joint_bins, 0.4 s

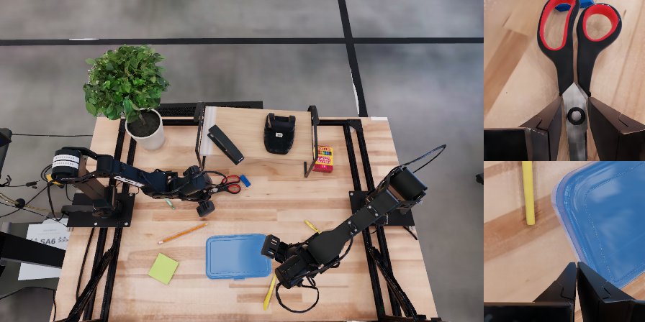R joints 35 105 72 -43 17 -36, -171 -114 89, 11 35 -93, 35 86 36, 0. L joints 6 93 32 9 -11 -14, 66 111 31, 25 -58 -77, -92 -39 0, 18. Camera -291 14 1051, 42 -1 -91, -1 -100 1

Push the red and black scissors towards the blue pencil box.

133 147 157 107 123 135 0 124 133 133 130 141 144 7
